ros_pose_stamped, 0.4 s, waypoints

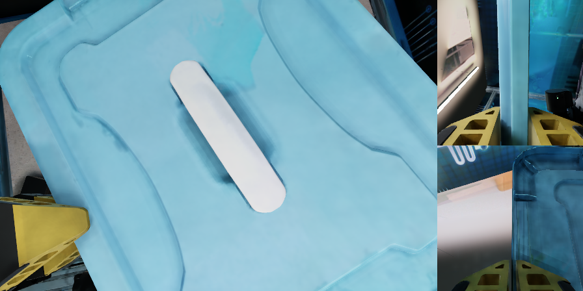R 369 33 551, -26 80 54, -94 -35 6, 2. L 170 106 566, 8 -98 20, -4 -20 -98, 16. Camera 172 13 761, 15 -3 -99, -20 -98 0
right_pose: {position: {x: 0.3695, y: 0.0329, z: 0.5509}, orientation: {x: -0.378, y: 0.296, z: 0.729, w: 0.488}}
right_gripper: {position: 0.0017}
left_pose: {position: {x: 0.1700, y: 0.1059, z: 0.5664}, orientation: {x: -0.043, y: 0.633, z: -0.773, w: 0.011}}
left_gripper: {position: 0.0163}

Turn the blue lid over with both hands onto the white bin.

right_pose: {position: {x: 0.3738, y: 0.0325, z: 0.5504}, orientation: {x: -0.366, y: 0.299, z: 0.732, w: 0.490}}
right_gripper: {position: 0.0000}
left_pose: {position: {x: 0.1710, y: 0.1059, z: 0.5637}, orientation: {x: -0.051, y: 0.634, z: -0.772, w: 0.003}}
left_gripper: {position: 0.0003}
